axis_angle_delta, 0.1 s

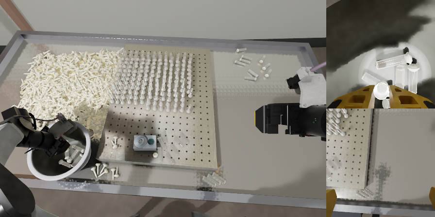R 273 -278 319, 49 0 -87, -1 -100 -1, 94. L 320 398 34, 19 -15 -97, -64 -77 0, 13. Camera 103 18 701, 47 -2 -88, -4 -100 0

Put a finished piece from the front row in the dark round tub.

right position: 0.0 0.0 0.0
left position: -0.8 -0.3 -0.6; rotation: -0.89 0.45 -0.08 1.5; gripper: 0.6
